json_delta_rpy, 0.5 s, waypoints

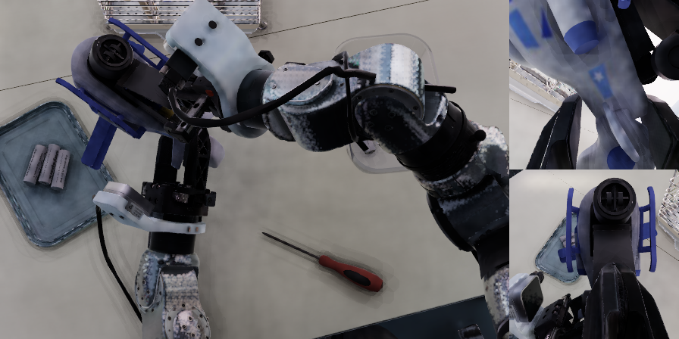R 360 68 189, 53 65 -54, 73 -68 -11, 0. L 351 65 115, 89 -31 34, -46 -58 67, 40. Camera 87 50 700, 33 -7 -94, -22 -98 0

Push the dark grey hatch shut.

{"right": {"position": {"x": -3.0, "y": -0.6, "z": -18.3}, "rotation": {"roll": -0.4, "pitch": 0.4, "yaw": 0.1}}, "left": {"position": {"x": -0.1, "y": 0.1, "z": 0.3}, "rotation": {"roll": 0.0, "pitch": -0.1, "yaw": -0.1}, "grip": 0.00}}
